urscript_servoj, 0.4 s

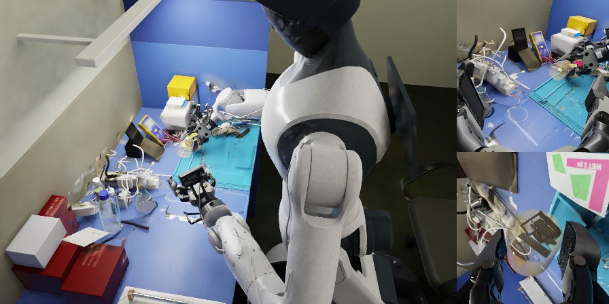R joints -94 -52 93 -99 32 37 22, 445 -313 54, 68 37 -63, -64 -11 -76, 58. L joints 79 -48 -35 -112 55 5 21, 352 1 211, 66 -74 12, -75 -65 14, 104. Camera 98 730 959, 13 -74 -66, -99 -17 0
servoj([-1.6338, -0.9061, 1.6287, -1.7300, 0.5611, 0.6420, 0.3857]) # right
rq_move(133) # right
servoj([1.3734, -0.8375, -0.6127, -1.9566, 0.9671, 0.0892, 0.3720]) # left
rq_move(34) # left

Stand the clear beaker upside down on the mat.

servoj([-1.6457, -0.9016, 1.5718, -1.8111, 0.4465, 0.6722, 0.2737]) # right
rq_move(218) # right
rq_move(33) # left
